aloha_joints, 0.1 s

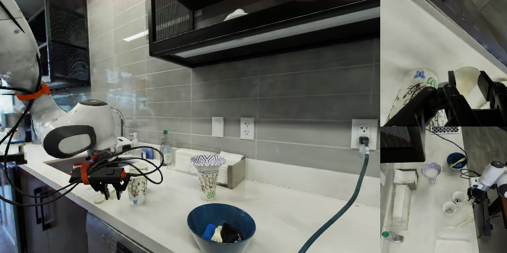R joints 24 -13 3 -163 32 167 -48, 392 189 59, 23 26 -94, -72 69 1, 36. Camera 113 -433 359, 74 67 -9, 67 -74 -1
[0.425, -0.234, 0.056, -2.844, 0.562, 2.923, -0.841, 0.41]

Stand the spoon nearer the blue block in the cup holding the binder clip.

[0.391, -0.282, 0.086, -2.849, 0.496, 2.878, -0.784, 0.00]
